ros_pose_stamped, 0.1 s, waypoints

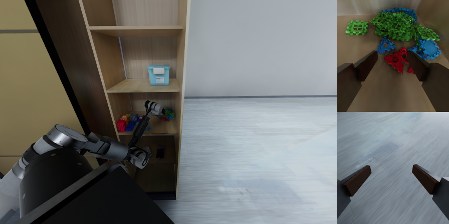R 703 -486 -211, 75 -1 -66, -2 -100 0, 74. L 775 693 41, 66 25 -71, 45 -89 10, 51. Base. Head 40 29. Camera 113 35 584, 67 57 -48, 64 -77 -1
right_pose: {position: {x: 0.7033, y: -0.4863, z: -0.2106}, orientation: {x: 0.912, y: -0.009, z: 0.410, w: 0.004}}
right_gripper: {position: 0.0740}
left_pose: {position: {x: 0.7748, y: 0.6933, z: 0.0405}, orientation: {x: -0.894, y: -0.232, z: -0.380, w: 0.044}}
left_gripper: {position: 0.0508}
base: {forward: 0.0000, left: 0.0000, turn_left: 0.000}
head: {pan: 0.698, tilt: 0.499}

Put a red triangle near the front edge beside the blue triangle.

right_pose: {position: {x: 0.7033, y: -0.4863, z: -0.2113}, orientation: {x: 0.912, y: -0.009, z: 0.410, w: 0.004}}
left_pose: {position: {x: 0.7829, y: 0.6953, z: 0.0403}, orientation: {x: -0.897, y: -0.228, z: -0.376, w: 0.040}}
left_gripper: {position: 0.0517}
head: {pan: 0.695, tilt: 0.498}
